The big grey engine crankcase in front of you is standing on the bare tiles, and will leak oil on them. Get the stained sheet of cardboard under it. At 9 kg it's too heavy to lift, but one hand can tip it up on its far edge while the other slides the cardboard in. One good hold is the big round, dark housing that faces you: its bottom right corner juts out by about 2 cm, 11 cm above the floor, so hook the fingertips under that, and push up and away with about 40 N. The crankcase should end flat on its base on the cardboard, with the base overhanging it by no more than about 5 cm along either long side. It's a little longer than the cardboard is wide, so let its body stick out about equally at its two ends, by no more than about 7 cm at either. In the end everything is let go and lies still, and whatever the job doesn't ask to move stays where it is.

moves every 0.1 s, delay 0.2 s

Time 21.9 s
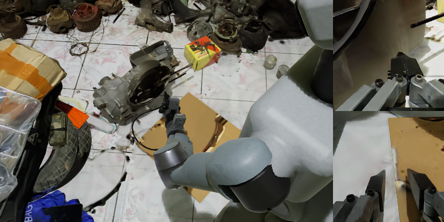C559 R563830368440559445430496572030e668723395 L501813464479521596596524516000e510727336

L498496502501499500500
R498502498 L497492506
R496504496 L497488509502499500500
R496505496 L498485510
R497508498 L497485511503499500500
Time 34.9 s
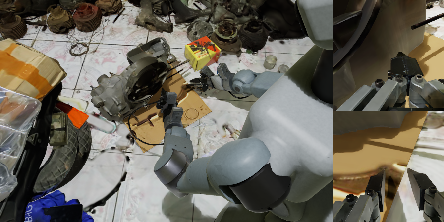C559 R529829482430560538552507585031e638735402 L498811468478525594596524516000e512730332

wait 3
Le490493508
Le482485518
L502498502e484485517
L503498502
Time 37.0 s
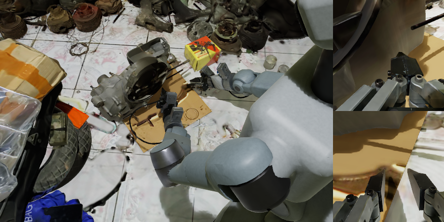C559 R529829482430560538552507585031e638735402 L498811468478525594596524516000e508725338

R496508504 L498487511
R494510500 L498483511504499500500
R495510501 L496479512507499500500e504502501
R496509501 L495473517509499500500e509502504
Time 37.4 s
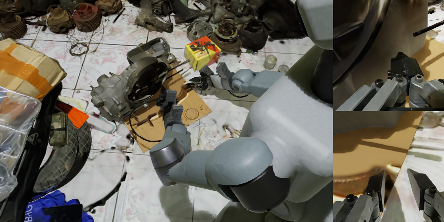C559 R529831485430560538552507585031e635735404 L497809470477524594596523517000e508725338

R496507501 L494468522510499500500
R495507500 L494464523510499500500
R497507498 L494459522511499500500
R499507496e499498505 L493456520512499500500
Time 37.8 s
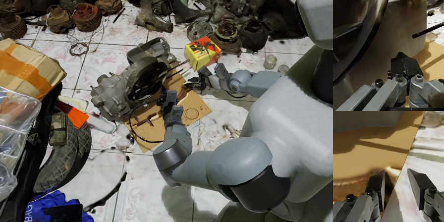C559 R527833486429559539552507585031e632735406 L498809471477522595596524517000e510726338

R501506494e502498504 L493453523512499500500
R502506494 L492454525511499500500
R502506494 L492455526511499500500e499497506
R501506494 L491452526511499500500e497497504
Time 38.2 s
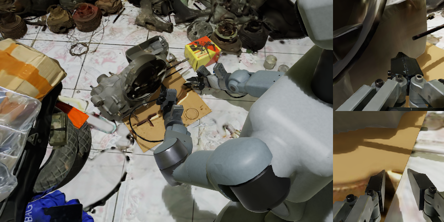C559 R526833487429559539552507585030e631735407 L497807471477519595595524518000e511726339

R501506494 L490452522511499499500
R501506494 L486437530514498499500e491494503
R501505494 L483428537516498499500e491493506
R500505494 L484435532514498499500
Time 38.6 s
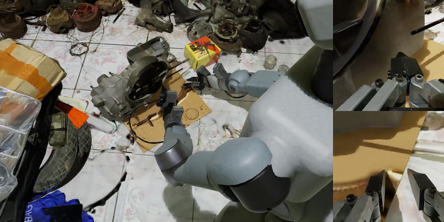C559 R526833486429559539552507585030e631735407 L498809470478521595595525516000e512727338

R501505494 L480412546519497499500e487490508
R500500500500500500500 L500500500500500500500
L500500500500500500500
L501504500
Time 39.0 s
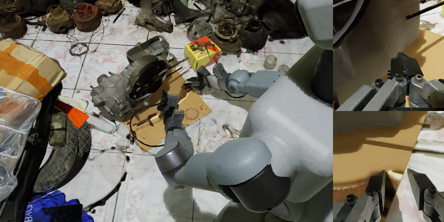C559 R525833486429559539552507585030e631735407 L499813467478523595595526516000e512728337

L506516490497501500500
L501503498
hold
hold
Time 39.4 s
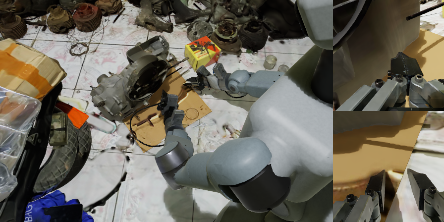C559 R525833486429559539552507585030e631735407 L499814467478524595595526516000e512728337

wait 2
L499498504499500499500
L497496507
L495492511500499498500
L495493511
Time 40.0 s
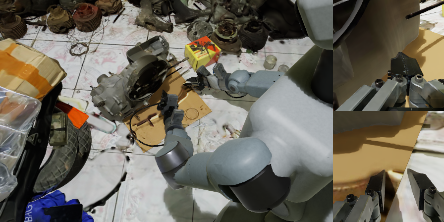C559 R525833486429559539552507585030e631735407 L499814468479525595596526515000e512727337

L499493507
L498493502
L497491501501499500500
L498488504
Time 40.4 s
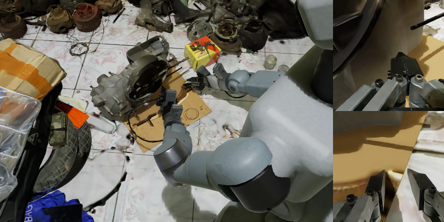C559 R525833486429559539552507585030e631735407 L497811471478525594596524516000e511726338

L499487507502499500500
L496485508504499500500e502501499
L495481511505499500500e503501500
L493478513506498499500
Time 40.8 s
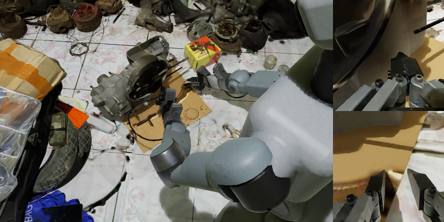C559 R525833486429559539552507585030e631735407 L497809471477525594596524516000e509726337

L493476514506498500500
L492474514506499500500
L493474514506499500500
L493474514506499500500
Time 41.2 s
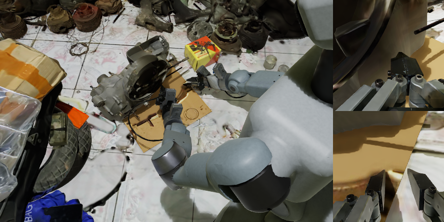C559 R525833486429559539552507585030e631735407 L497809471477524594596524517000e510727336

L493474514506499500500
L493474514506499500500
L493474514506499500500
L493474514506499500500
L493474514506499500500
L493474514506499500500
R500499500 L492471516507499500500
R499497500 L492468518507499500500
R499495501 L491464520508499500500
R499494502 L490461523509499500500
R499494503 L489458523509499500500
R499494504 L488456524509499500500
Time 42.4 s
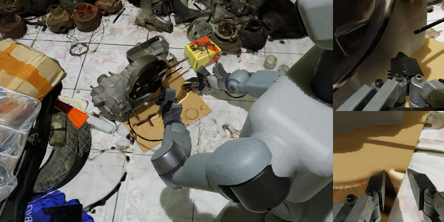C559 R525833486430560538552507585030e631735407 L497809471477524594596524517000e510727336

R499495504 L488453525508499500500
R499495504 L487452525508498500500
R499495504 L487451525509498500500
R499495504 L487451525509498500500
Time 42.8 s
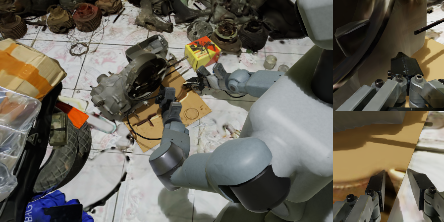C559 R525832485430560538552507585030e632735407 L496808472478525594596524516000e508726335

R498495504 L487452524509499500500
R498495504 L486449525510499500500e491494502
R499496504 L486447526510498501500e492494503
R499496503e503498505 L486447527510497500500
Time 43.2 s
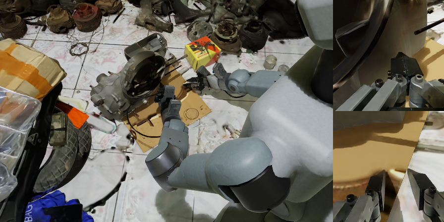C559 R525832485430560538552507585030e632735407 L496806472478527594596524515000e506725334

R499496503 L487448526510498500500
R497495503 L486447527510498500500
R496494503 L485445528511498500500
R497495504 L486445528511499500500
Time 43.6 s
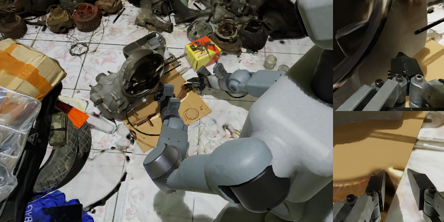C559 R526833485430560538552507585030e633734408 L495805472478528593596524516000e505725333

R497496504 L486447527511499501500
R498496503 L487448527511498501500
R498496503 L488449526511498501500
R498496502 L488450526511498500500
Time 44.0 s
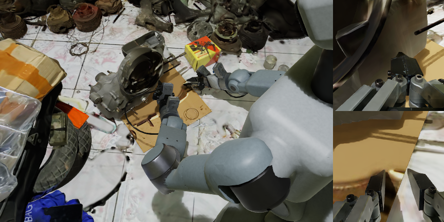C559 R526832486430560538552507585030e633734408 L494804473478528593596524515000e503725333

R498496502 L488450526511498500500
R498497502 L488450526511498500500
R499497502 L488450526511498501500
R499497502 L488450526511498501500
R499497502 L488450526511498500500
R499497502 L488450526511498500500
R499497502 L488450526511498501500
R499498502 L488450526511498501500
R500499502 L488450526511498500500
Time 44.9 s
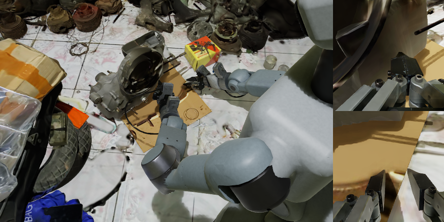C559 R525832486430560539552507585030e633734408 L494804473478528593596524515000e503725333

L488450526511498500500
L500500500500500500500
hold
L498491504
L492473515507499500500
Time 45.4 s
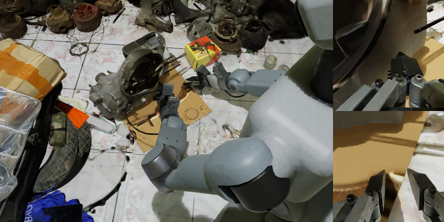C559 R525831486430559539552507585030e633734408 L495808471479531592596525514000e504725333

L491469517507499500500
L492472515506499500500e496496504
L492473515506499501500
L492473516506499501500
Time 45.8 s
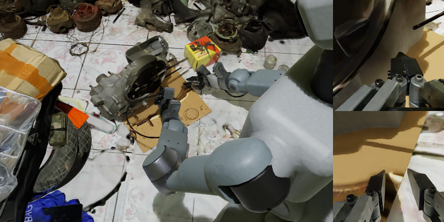C559 R525831486430559539552507585030e633734408 L496810469479533592596524513000e504726332

L492473516506499501500
L494477515507498500500
L495480515508498501500
L496483514509498501500
L496483513507499500500
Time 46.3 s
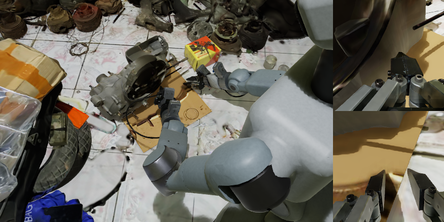C559 R525831486430559539552507585030e633734408 L496810470479531592596525514000e505726332

L497486511506499500500
L498488510506499500500
L499491509505498500500
L500492508504499500500
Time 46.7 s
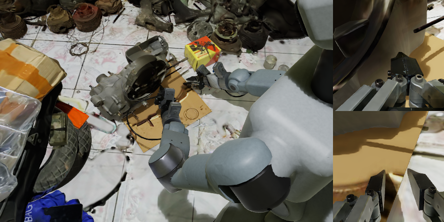C559 R525831486430559539552507585030e633734408 L496810471478527594596524516000e509727335

L500492507504499500500
L499492506
L498492505
L498492504
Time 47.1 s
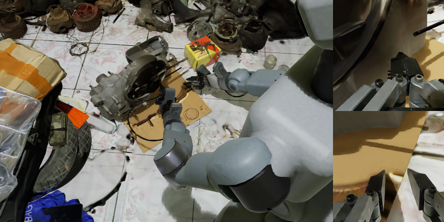C559 R525831486430559539552507585030e633734408 L496809472477524594595524518000e512727337

L498492504
L498492504
L498492504
L498492504
L499497502500500500500
L499500500499501500500
L500502498
L499502498
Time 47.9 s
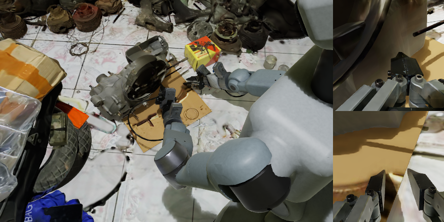C559 R525831486430559539552507585030e633734408 L496809472477524594596524518000e512727337

L500505497499501500500
L500507496498501500500
L500509494497501500500
L500511493496501500500
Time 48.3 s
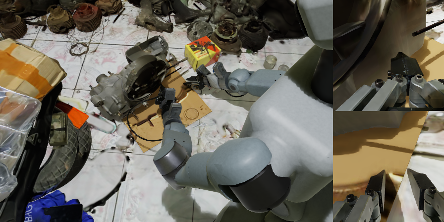C559 R525831486430559539552507585030e633734408 L496809472478524595596524517000e512727337

L501511494497500500500
L502509495
L502509495
L502509494
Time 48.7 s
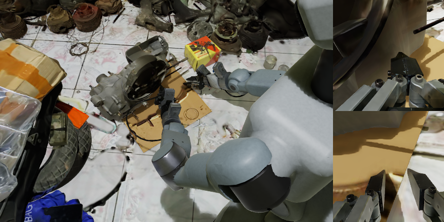C559 R525831486430559539552507585030e633734408 L496810471478525594596524516000e511727336

L501509494
L502510495
L502510495
L501510494
L501509494
L501509494
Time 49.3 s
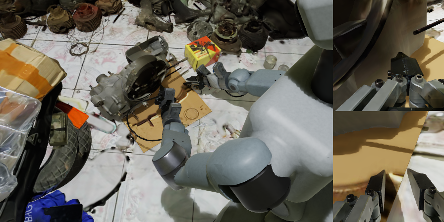C559 R525831486430559539552507585030e633734408 L496810472478525594596524516000e511727336

L502510495
L502510495
L501510495
L501509494
L501509494
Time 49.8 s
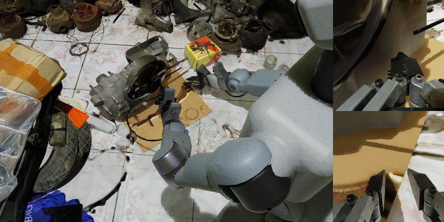C559 R525831486430559539552507585030e633734408 L496810472478525594596524516000e511727336

L502509495
L502510495
L502510495
L501509495
L501509494
L502509494
L502510495
L502510495
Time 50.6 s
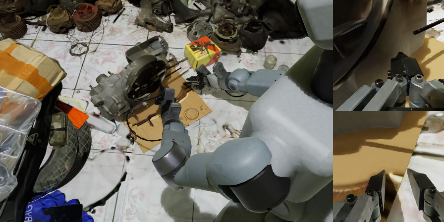C559 R525831486430559539552507585030e633734408 L496810471478525594596524516000e511727336

L501510495
L501509494
L501509494
R501501500 L501505495
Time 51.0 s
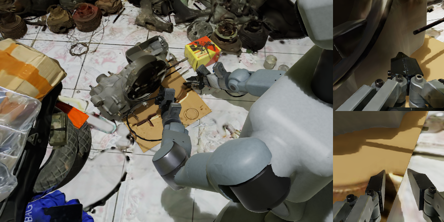C559 R525831486430559539552507585030e633734408 L496810472478525594596524516000e511727336

R501503501 L500502498499501500500
R500505502 L499497503501501500500
R498506501 L497493508502500500500
R496506499 L495487511503499500500
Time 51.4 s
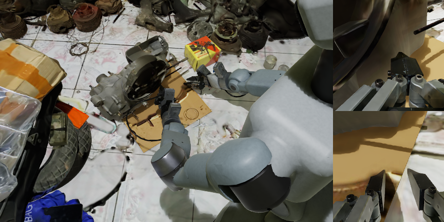C559 R526832487430559539553507585030e632734408 L496809471478525594596524516000e510727336

R496506498 L493481511504499500500
R498505498 L491476512505499501500
R499505497 L490471514507498501500
R501505496 L488468517507498501500
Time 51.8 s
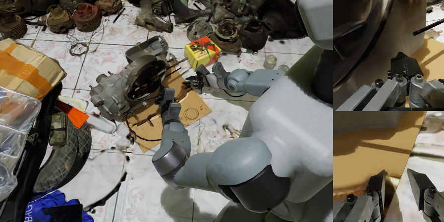C559 R524833488429559539553507585030e630734409 L496809472479525594596523516000e511727336

R501505495 L487465520507498500500
R502505495 L487463521507499500500
R502505495 L486461521507499501500
R502505495 L486459520507498501500
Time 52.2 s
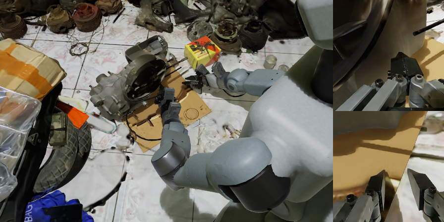C559 R524833489429558540553507585030e629734410 L496809472478525594596523516000e510727336

R502505495 L486459518507498501500
R502505495 L485459520507498500500
R501505496 L485457523507499500500
R501505496e502498504 L485456525508499501500
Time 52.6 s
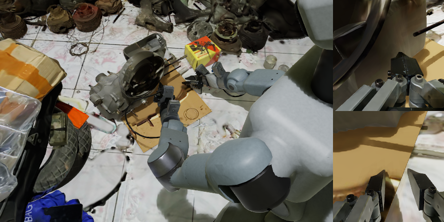C559 R524833489429558540553507585030e629734410 L495807472479526594596524515000e507726335

R501504496e502498504 L484454524508499501500e492494504
R501504495 L485454523508498501500
R500504495 L485454523509498500500
R496504495 L488458523509498500500
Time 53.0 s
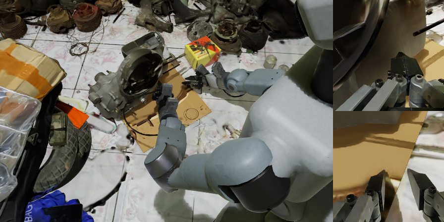C559 R524833488429558540553507585030e629734411 L493805474479527594596524514000e506725334

R492504495499498499500 L489460524508499500500
R487504498499496499500 L489460523508499500500
R486503500499495499500 L489459522509499501500
R486504502499495499500 L489459522509498501500
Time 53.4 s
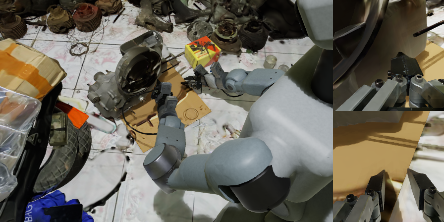C559 R521833488428559538551507586030e627733412 L493804474479527594596524515000e505725334

R485504504500495499500 L489459522509498501500
R486504504500496499500 L489460523509498501500
R488504503499497499500 L489460523509499501500
R493503502499497499500 L489460522509499501500
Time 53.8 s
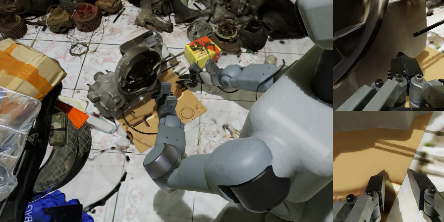C559 R516833490426559534545506589030e621732416 L493804474479527594596524515000e505725334

R496503501 L489459521509499500500
R498503499 L490459520509499500500
R500502497 L490459522509499500500
R501502496 L491461522509499501500
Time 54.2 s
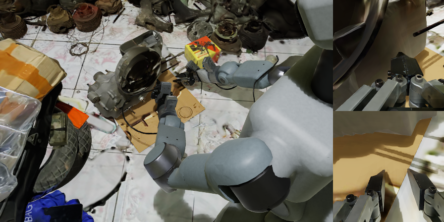C559 R513833491425559531543507590030e616731419 L492804474479527594596524515000e505725334

R501502497 L492464522509499501500
R501502498 L494467520509498501500
R501502498 L495471518509499500500
R501502498 L496474517509499500500
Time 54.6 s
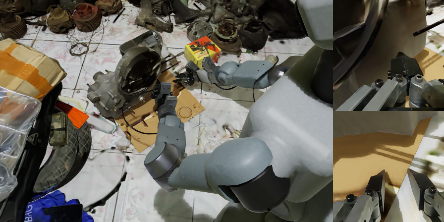C559 R513833491426559531543507590030e616731418 L492804475478527594596524515000e506725335

R501502498 L497478516508499500500
R502501498 L497480515507499500500
R503501497e506498504 L497480515506499500500
R502501498e505498504 L498481513505499500500
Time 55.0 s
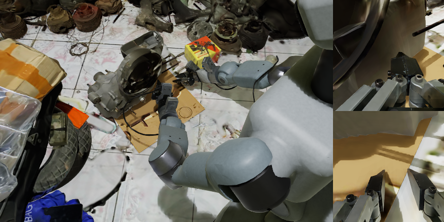C559 R513833491426559531543507590030e617731419 L493806475478526594596524516000e509726337

R500502499 L499484509505499499500
R498503500 L500488507503500499500
R499502500 L500490507
R501502499 L498483512504500500500e499498505
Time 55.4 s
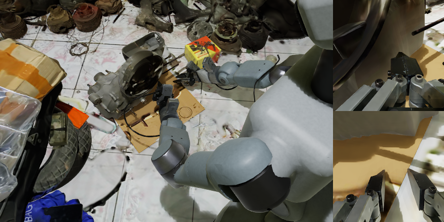C559 R513833491425559531543507590030e618730419 L494809474478527594596524516000e511727338

R501502498 L499487509502500500500
R501502498 L500490506
R501501498 L501491504501500500500
R501501498 L501494505
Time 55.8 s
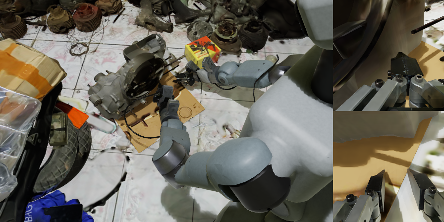C559 R513833491425559531543507590030e617730420 L494810474478527594596524516000e511727338

R501501498 L502496505501501500500
R501502499 L501499505
R501502499 L501499505
R500502499 L501498504
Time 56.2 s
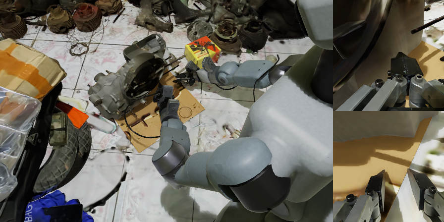C559 R513833491426559531543507590030e617730420 L494810474478527594596524515000e511727337

R498503500 L501498502
R499503500 L500498503
R500500500 L500500500
R500500500
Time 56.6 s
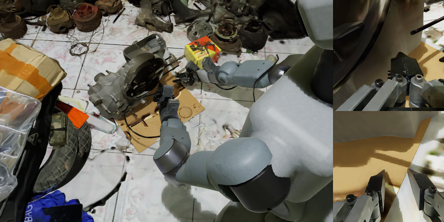C559 R513833491425559531543507590030e617730420 L494810475478527594596524515000e512727338

hold
hold
hold
hold
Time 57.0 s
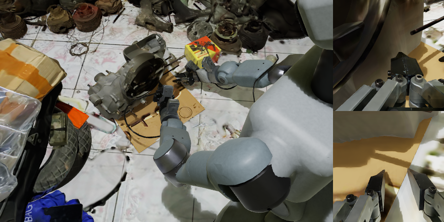C559 R513833491426559531543507590030e617730420 L494810475479527594596524515000e512727339

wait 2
R506489492501499500500 L501504498499500500500
R511478483501497500500 L501507496498500500500
R507478486501497501500 L501508496
R504480483502494503500 L502511494497500500500
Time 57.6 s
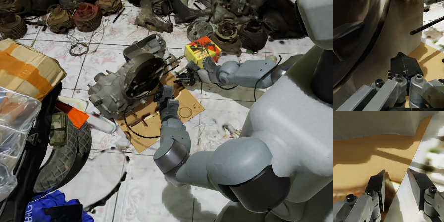C559 R515832489426561530542506591030e621730419 L494810475479527594596524515000e512727339

R510486476502491502500 L502514493496500500500
R515494478502492500500 L503515492496500499500
R513492477502491500500 L504516491496500499500
R512489473502488501500 L504519489496500500500
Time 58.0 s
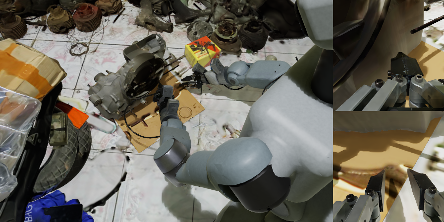C559 R522828480424561524533504594030e636729417 L494810474478527594596523515000e512727339

R512493480502491500500 L503517490496500500500
R512496478502489500500 L502514492496500500500
R513495472503484500500 L502511494497500500500
R520498471503482499500 L502510494
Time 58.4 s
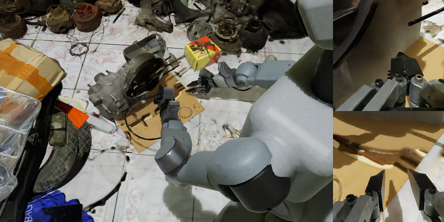C559 R527826471422561515520502598030e644727417 L495813473478529593596523515000e513727339

R519498471503483499500 L502510494
R517498472503484500500 L502510494
R514498475503486500500 L502510494
R511498481502489500500 L502510494
